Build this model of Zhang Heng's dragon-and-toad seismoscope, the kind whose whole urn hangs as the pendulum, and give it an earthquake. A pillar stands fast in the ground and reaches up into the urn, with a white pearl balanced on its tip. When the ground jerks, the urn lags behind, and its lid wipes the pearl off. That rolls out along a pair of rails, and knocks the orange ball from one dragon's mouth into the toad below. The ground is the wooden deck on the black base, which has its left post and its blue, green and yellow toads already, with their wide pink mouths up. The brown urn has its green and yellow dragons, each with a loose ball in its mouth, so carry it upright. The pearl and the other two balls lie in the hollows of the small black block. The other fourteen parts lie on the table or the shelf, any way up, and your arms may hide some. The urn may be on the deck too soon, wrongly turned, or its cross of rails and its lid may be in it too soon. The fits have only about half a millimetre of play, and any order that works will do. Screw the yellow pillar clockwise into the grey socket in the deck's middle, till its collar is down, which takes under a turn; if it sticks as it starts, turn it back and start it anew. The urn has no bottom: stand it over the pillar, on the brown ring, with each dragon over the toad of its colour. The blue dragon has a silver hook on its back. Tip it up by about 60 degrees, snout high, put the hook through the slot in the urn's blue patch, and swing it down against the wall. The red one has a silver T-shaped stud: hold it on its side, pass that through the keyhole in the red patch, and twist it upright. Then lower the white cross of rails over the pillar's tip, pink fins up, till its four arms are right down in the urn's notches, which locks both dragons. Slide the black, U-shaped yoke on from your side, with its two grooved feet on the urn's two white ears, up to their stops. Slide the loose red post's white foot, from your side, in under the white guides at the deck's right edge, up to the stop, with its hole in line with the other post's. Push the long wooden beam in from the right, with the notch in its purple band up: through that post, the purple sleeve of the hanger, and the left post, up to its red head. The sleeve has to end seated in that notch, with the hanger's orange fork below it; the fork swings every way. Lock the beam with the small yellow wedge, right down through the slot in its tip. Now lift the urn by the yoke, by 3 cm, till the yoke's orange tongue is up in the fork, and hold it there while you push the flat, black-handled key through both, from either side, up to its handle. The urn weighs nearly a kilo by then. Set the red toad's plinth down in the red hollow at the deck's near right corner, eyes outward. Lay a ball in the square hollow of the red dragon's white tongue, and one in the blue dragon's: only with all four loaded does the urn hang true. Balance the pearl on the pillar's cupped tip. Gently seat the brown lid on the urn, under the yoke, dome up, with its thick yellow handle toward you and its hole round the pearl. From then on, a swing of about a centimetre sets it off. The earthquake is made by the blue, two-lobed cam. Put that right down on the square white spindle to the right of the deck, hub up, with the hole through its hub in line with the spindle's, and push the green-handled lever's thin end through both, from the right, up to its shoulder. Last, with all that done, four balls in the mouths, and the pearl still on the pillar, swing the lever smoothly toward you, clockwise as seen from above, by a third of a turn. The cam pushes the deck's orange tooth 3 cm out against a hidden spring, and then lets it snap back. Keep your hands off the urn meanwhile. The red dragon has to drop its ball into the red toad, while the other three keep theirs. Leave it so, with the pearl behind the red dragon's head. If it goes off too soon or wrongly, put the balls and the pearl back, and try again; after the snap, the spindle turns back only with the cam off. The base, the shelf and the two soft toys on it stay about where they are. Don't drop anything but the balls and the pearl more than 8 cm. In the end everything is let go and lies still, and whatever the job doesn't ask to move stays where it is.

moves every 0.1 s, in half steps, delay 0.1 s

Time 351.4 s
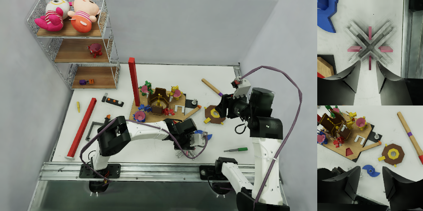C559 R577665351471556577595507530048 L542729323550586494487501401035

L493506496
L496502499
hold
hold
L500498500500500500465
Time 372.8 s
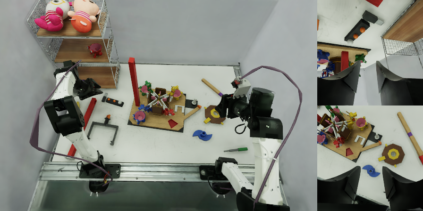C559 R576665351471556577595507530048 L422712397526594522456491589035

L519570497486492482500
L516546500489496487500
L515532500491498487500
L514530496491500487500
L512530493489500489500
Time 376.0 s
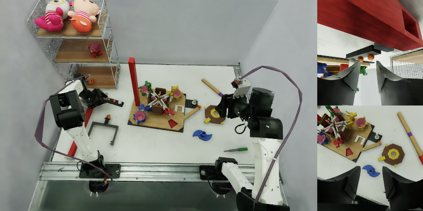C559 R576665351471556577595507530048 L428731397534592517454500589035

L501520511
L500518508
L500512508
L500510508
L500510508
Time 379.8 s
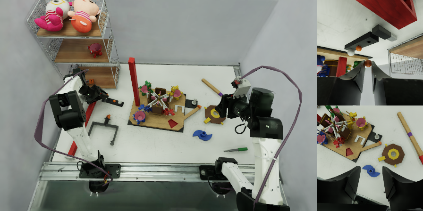C559 R576665351471556577595507530048 L428722398533593517452501588015

L500494500
hold
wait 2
L504498507510508503490
L507498512516514502490
L524494517535534508490
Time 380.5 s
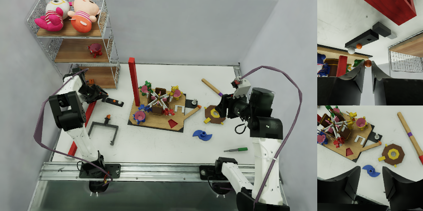C559 R576665351471556577595507530048 L428721398533593518452500588015

L538494521553552513490
L561496513567572519490
L574494510579586522490
L577494507588594527490
L577490505595598531490
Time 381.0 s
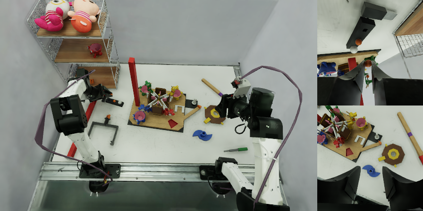C559 R576665351471556577595507530048 L438720398533588534488468594015

L572488502600596536490
L571484499603596539490
L570482495606594542490
L567478492610592545490
L564478487613590549490
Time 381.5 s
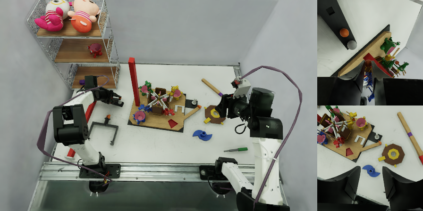C559 R576665351471556577595507530048 L451718393541572556542431559015

L563474482615586549490
L560468479618582552490
L557464475620578553490
L554458470622574553490
L551454467624570554490
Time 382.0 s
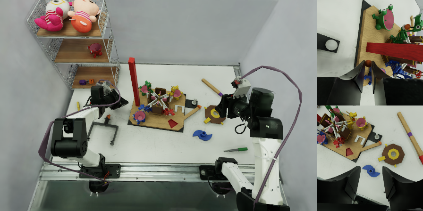C559 R576665351471556577595507530048 L462716385554549568574433489015

L552456456623566551490
L552456448621562549490
L552464440607558541490
L553468436593554532490
L551472444573546523490
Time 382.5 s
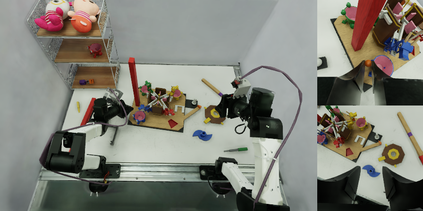C559 R576665351471556577595507530048 L471712373570525567571475435015

L548478449556540516490
L538482463541530509490
L527488472529522506490
L516494482522516504490
L508498486516510502490
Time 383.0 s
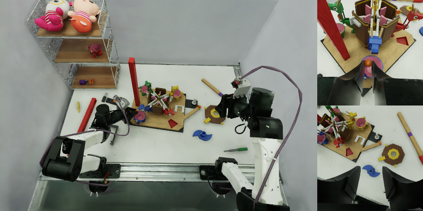C559 R576665351471556577595507530048 L478708367579517559560493420015

L505502489512508501490
L503504488510508501490
L503504488510506501490
L503504490510506501490
L502504492510504501490
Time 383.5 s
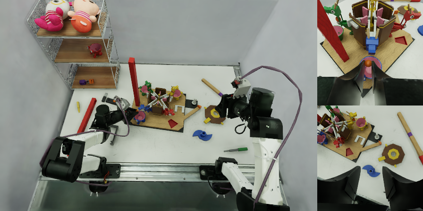C559 R576665351471556577595507530048 L478709366580516557559495419015

L502498499508504500490
L501498502506502502490
hold
hold
hold
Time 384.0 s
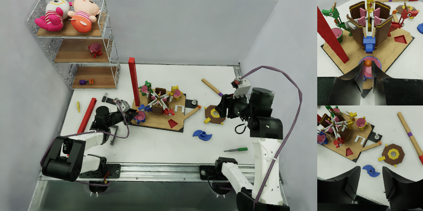C559 R576665351471556577595507530048 L479708366581514556557499418015

L501502502
hold
L505500505498498499490
L508498508498496501490
L512494510
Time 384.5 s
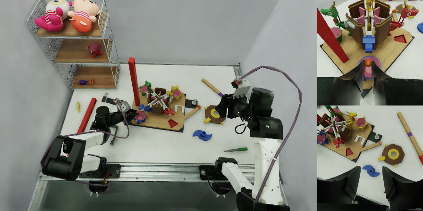C559 R576665351471556577595507530048 L479709365582515556556499417015

L511490513
L508488515
L505486518
L501488517
L500490515
